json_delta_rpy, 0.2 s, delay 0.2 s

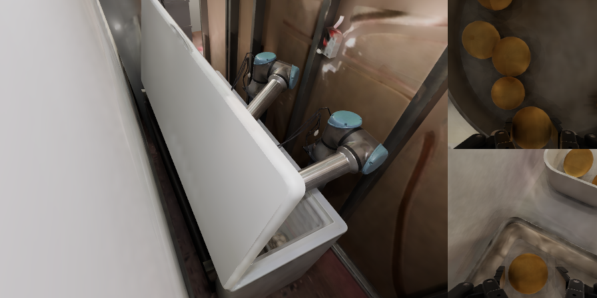R 513 -36 43, 23 -27 -93, -89 -45 -9, 64. L 552 329 40, 17 -10 -98, 8 99 -9, 48. Camera 769 695 1471, -31 -59 -75, -89 46 0

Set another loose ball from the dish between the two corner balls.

{"right": {"position": {"x": -2.0, "y": 2.3, "z": 8.9}, "grip": 0.72}, "left": {"position": {"x": -1.3, "y": 1.2, "z": 6.8}, "grip": 0.09}}
